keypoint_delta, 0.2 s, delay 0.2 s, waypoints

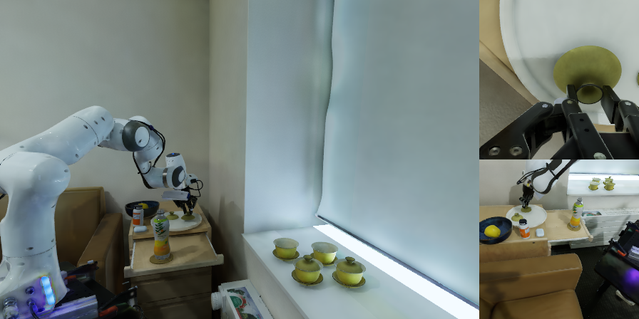R -280 468 1466, 12 94 33, -95 1 32, 28. Camera 558, 0 13 99, 100 1 0

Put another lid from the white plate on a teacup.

R533457451472500510525500492
